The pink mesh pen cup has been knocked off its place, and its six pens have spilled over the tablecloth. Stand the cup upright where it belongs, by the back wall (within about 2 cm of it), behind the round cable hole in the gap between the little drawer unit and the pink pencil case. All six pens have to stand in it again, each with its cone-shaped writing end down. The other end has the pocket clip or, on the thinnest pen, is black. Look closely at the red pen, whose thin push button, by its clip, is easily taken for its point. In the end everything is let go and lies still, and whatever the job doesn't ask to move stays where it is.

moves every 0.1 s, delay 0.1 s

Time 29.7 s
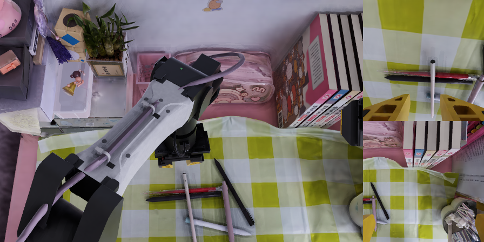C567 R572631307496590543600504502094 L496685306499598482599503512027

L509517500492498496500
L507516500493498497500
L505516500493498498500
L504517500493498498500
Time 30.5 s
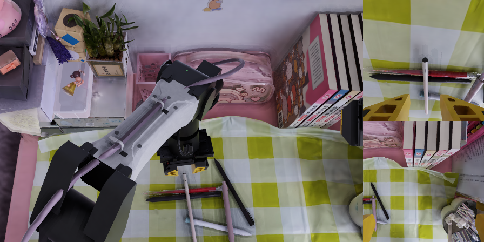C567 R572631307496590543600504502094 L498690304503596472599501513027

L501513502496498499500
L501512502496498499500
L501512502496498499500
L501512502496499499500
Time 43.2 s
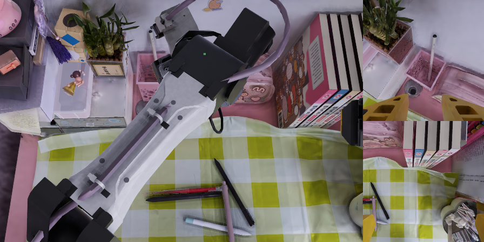C567 R572631307496590543600504502094 L491646343460566563586503551030

L504501501
L502501501
hold
hold
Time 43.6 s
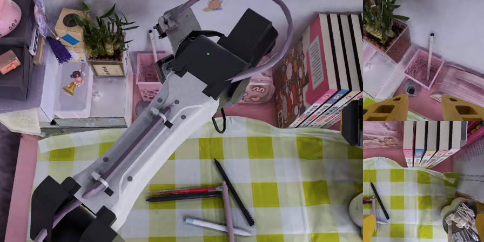C567 R572631307496590543600504502094 L492647343460567563586503551030

hold
L504500493498503501493
L509502485497507502493
L514504478494513505500
L514506473491517509500
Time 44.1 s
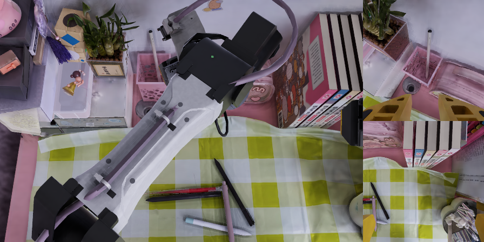C567 R572631307496590543600504502094 L495648341461567563588505548024

L511500474491519510500
L507496476491521511500
L505496477490522512500
L505498478489522512500
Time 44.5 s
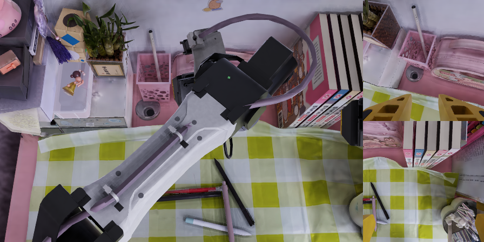C567 R572631307496590543600504502094 L500651334466570562594519530024

L506501478489523513500
L505502477488523513500
L505502477488523513500
L505502477489523513500
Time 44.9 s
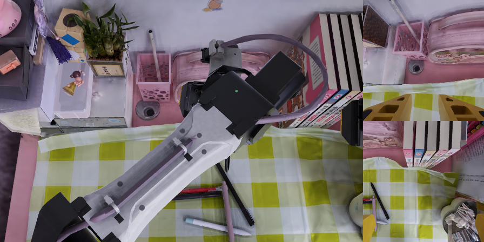C567 R572631307496590543600504502094 L504653329470574561594533506024

L505502477489524513500
L504503476489524513500
L504503476489524513500
L504503476489524513500
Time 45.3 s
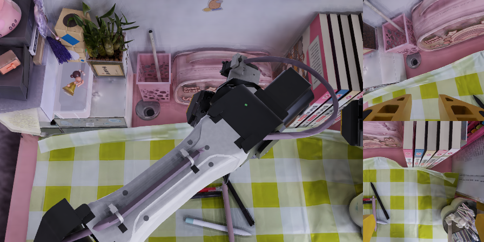C567 R572631307496590543600504502094 L508656324474577558587545481024

L504503477489525513500
L504504478489525513500
L504504478490525512500
L504504477490525512500
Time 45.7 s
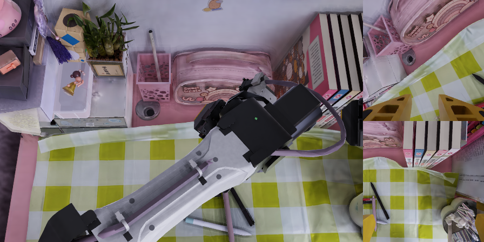C567 R572631307496590543600504502094 L512659319477580555573552456024

L504504477490525512500
L504504478490525512500
L504505478490525512500
L504506478490525512500
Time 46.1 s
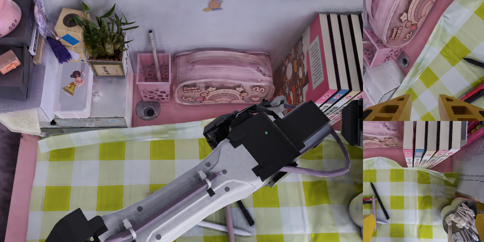C567 R572631307496590543600504502094 L516662313480582553553554435024

L504507478490525512500
L504508478490526512500
L503509479489526512500
L503510478489526512500
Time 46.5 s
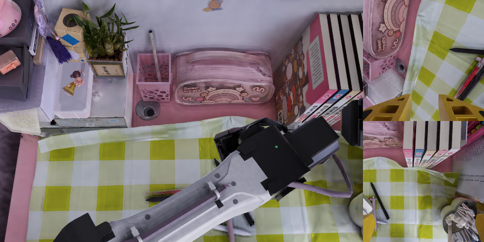C567 R572631307496590543600504502094 L520665308482585550529553420024

L504512479489526512500
L504514478489526512500
L504515478489526512500
L504517478489526513500
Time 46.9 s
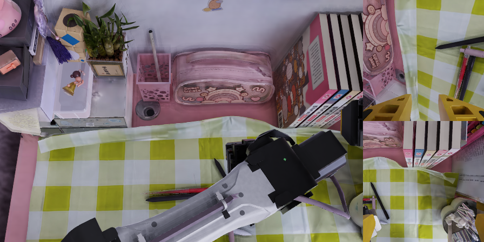C567 R572631307496590543600504502094 L524668303485587546503547412024

L504518479489526513500
L505520479489526513500
L504523479488527514500
L504524479488527514500
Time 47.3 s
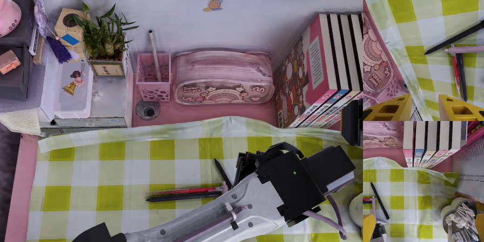C567 R572631307496590543600504502094 L528671297487589543476539411024

L504524479488527514500
L503524479488527513500
L503524479488527513500
L503524479488527513500
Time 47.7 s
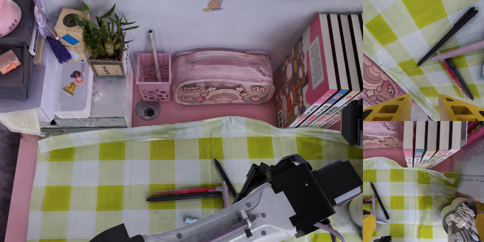C567 R572631307496590543600504502094 L531676292487591538450527418024

L503525479488527512500
L504525479488527512500
L504526479488527511500
L504526481489526510500
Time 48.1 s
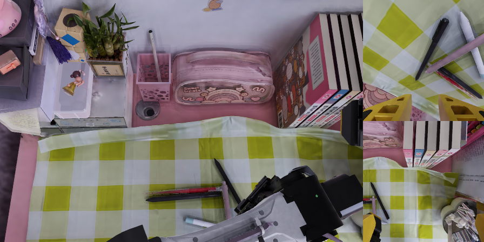C567 R572631307496590543600504502094 L533681286486593534428514432024

L502522485491520508500
L500521488492514506500
L499521490494510504500
L498520491494508504500
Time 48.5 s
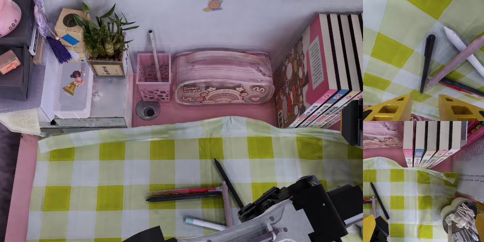C567 R572631307496590543600504502094 L535686283485594531417505445024

L497519490495507504500
L497519491495506503500
L497518491495506503500
L496518492495505503500
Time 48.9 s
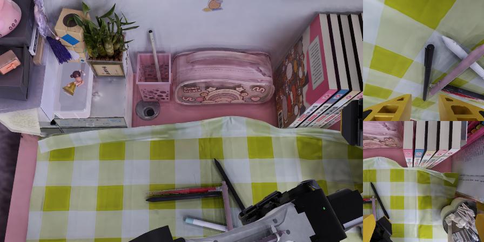C567 R572631307496590543600504502094 L536689282485594530414502450024

L496517492495505503500
L496514492496504502500
L496511493496503502500
L496510493496502502500
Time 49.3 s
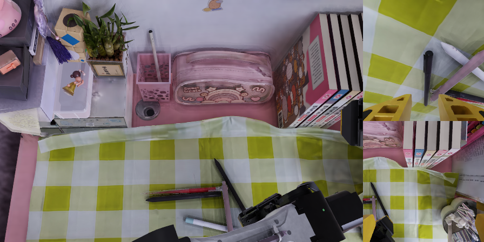C567 R572631307496590543600504502094 L536691281485594529412501452024

L495509494497502502500
L496509494497502501500
L497507495497501501500
L498503497
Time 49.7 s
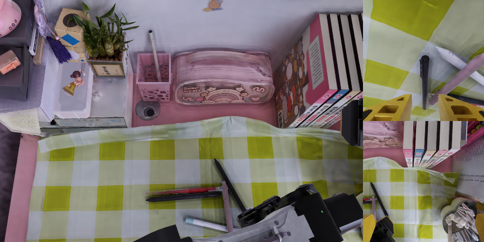C567 R572631307496590543600504502094 L535693280484595528412499453024

L499501498
hold
hold
hold
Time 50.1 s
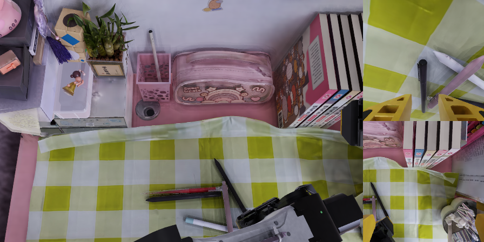C567 R572631307496590543600504502094 L535694279484595526411498454024

hold
L495514504500500502500
L490528507499499504500
L489530507499499504500
L490526508499499504500
L493519510
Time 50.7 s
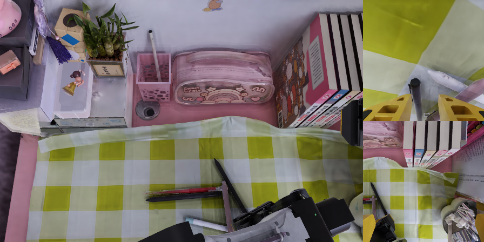C567 R572631307496590543600504502094 L533701279482595525411495455024

L494516510
L492515508
L494512505
L493514505
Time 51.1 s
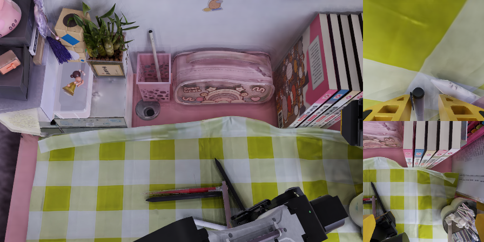C567 R572631307496590543600504502094 L533704281482595526411496455023

L493515505
L492516505
L492516504
L491516504498498502500
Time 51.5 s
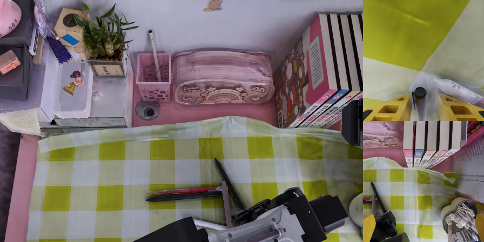C567 R572631307496590543600504502094 L533704281483595527411497455023

L497509503499499500500
L503501503500500498500
L503501503500499498477
L502501503500499498477
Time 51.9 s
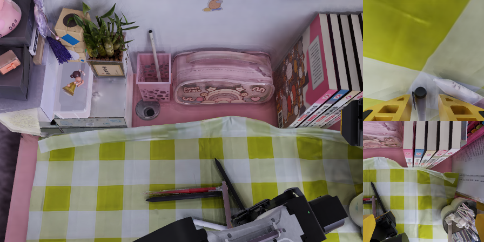C567 R572631307496590543600504502094 L534704281484595527411498455016

L500501502500499500493
L500501502500499500493
L500501502500499500493
L500490502
L500479502
L501462505500498497493
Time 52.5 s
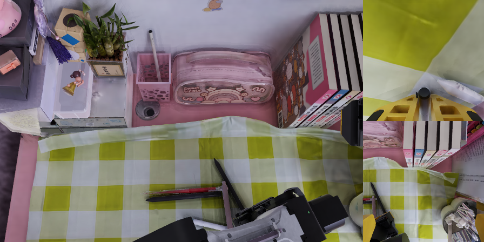C567 R572631307496590543600504502094 L533704281483595527411496455009

L506447510502496493492
L505441517505491486493
L504440523508487480493
L500447523509483478492
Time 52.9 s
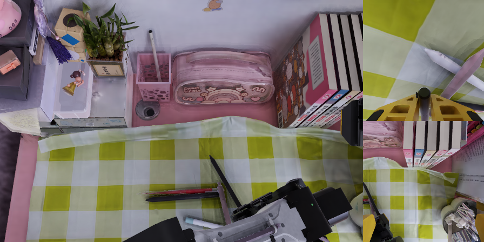C567 R572631307496590543600504502094 L532695282483595525412497452009

L496456521509481479492
L492466518508480481493
L490469518507480481493
L490469519507479480492
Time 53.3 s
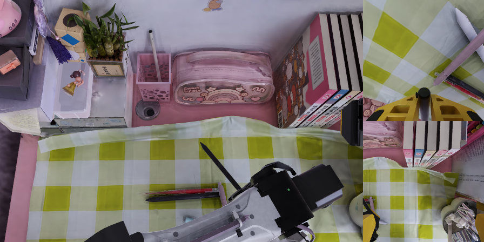C567 R572631307496590543600504502094 L531684289497595531423517439009

L490467519507479480492
L490467519507479480492
L489469519507479480492
L489472517507482482492
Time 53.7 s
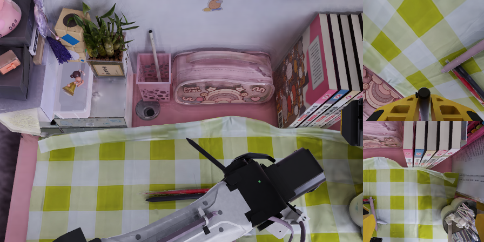C567 R572631307496590543600504502094 L528678295507592538440534427009

L490474514506484484492
L493479509504489489492
L495482506503492493492
L497485504503495495492
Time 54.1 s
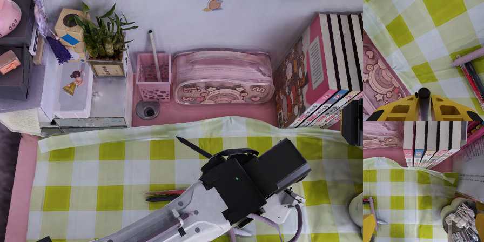C567 R572631307496590543600504502094 L526674298512590542454543422009

L497485504503496495493
L497485504503497495492
L498485504503497495492
L499487504503497496492
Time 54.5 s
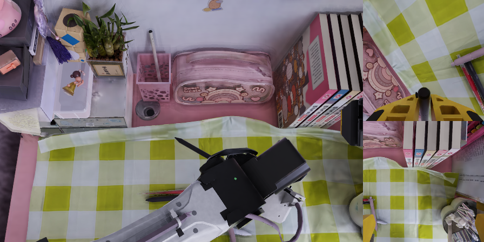C567 R572631307496590543600504502094 L526673299513589543456544422009

L499492503502498498492
L499496502
L500498502
L500498502
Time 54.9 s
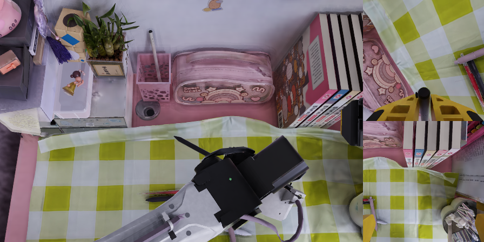C567 R572631307496590543600504502094 L526671299514589544459546421009

L500498502
L500498501
L500498501
hold
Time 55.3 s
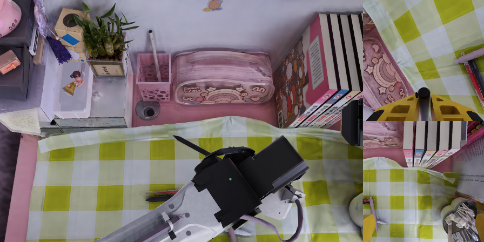C567 R572631307496590543600504502094 L525671299514588545459546421009

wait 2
L494494507502495495492
L487489513505490491492
L482486516506485488492
L481489515505483488492
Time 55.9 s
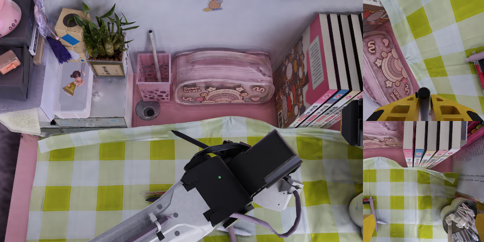C567 R572631307496590543600504502094 L524667303518585550468553422009

L484492515504482487492
L484494515503482486492
L484494515503481485492
L484493515503481484492
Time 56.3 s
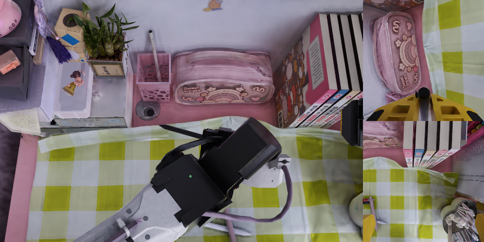C567 R572631307496590543600504502094 L519660310522577560493563423009

L484493515503481484492
L484494515503481484492
L484495516503481484492
L484496516503481485492
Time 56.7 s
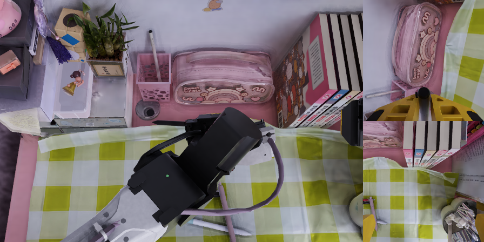C567 R572631307496590543600504502094 L515654316524567570521567429009

L484496516503481485492
L484496516503481484492
L484497517503481484492
L484499517502481484492
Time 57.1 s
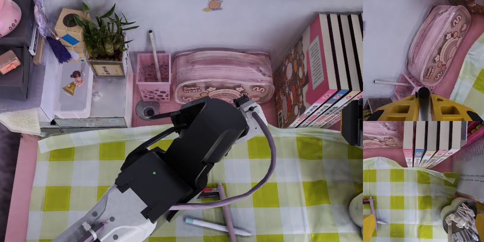C567 R572631307496590543600504502094 L510649323521558579546565440009

L486505519501481485492
L488510521501480486492
L487511521501480486492
L486513521500480486492
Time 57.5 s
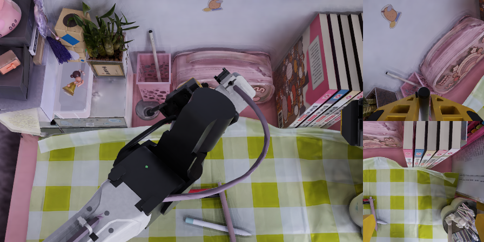C567 R572631307496590543600504502094 L506644330516549586568557455009

L485509521501480486492
L486506522502480485492
L487503523503480484492
L487499524504480483492
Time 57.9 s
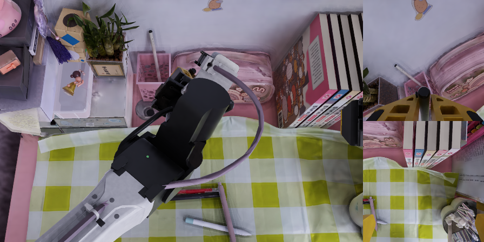C567 R572631307496590543600504502094 L500644336505543590584546473009

L487494525505480482492
L487493526506480482492
L487495526506480482492
L487497526506480483492
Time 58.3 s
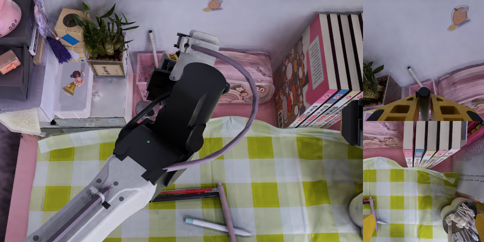C567 R572631307496590543600504502094 L495640343495537593595530494009

L486494531506481483492
L485491535507481482492
L488509531503487487492
L493530524499494491492
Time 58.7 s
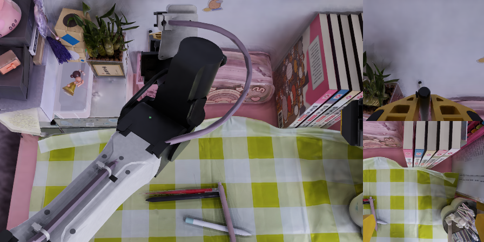C567 R572631307496590543600504502094 L489636351483532593598512514009

L499537515496499496492
L503547507495501499492
L506558501494502502492
L505568499493502503492
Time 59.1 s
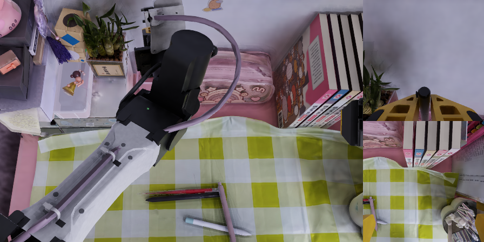C567 R572631307496590543600504502094 L487640356481529594598503519009

L505573497492502504492
L502567499491502503492
L500562501490502501492
L499546510489502497492
